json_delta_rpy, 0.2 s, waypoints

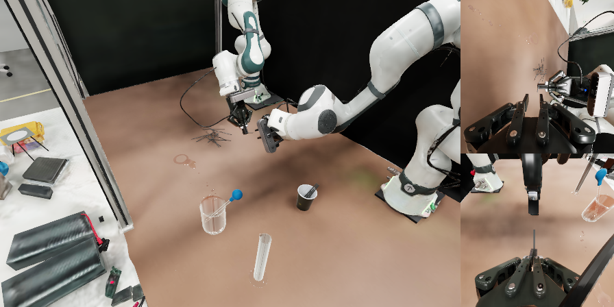R 386 -51 163, -1 57 -82, 100 2 0, 3. L 385 47 209, 2 -81 -59, 1 -59 81, 29. Camera 924 659 789, -41 -64 -65, -84 54 0

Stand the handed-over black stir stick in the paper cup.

{"right": {"position": {"x": -0.8, "y": 7.1, "z": 2.7}, "rotation": {"roll": 0.7, "pitch": -0.1, "yaw": 0.0}, "grip": 0.00}, "left": {"position": {"x": 0.0, "y": -5.4, "z": -2.1}, "rotation": {"roll": -0.5, "pitch": -0.1, "yaw": -0.2}}}
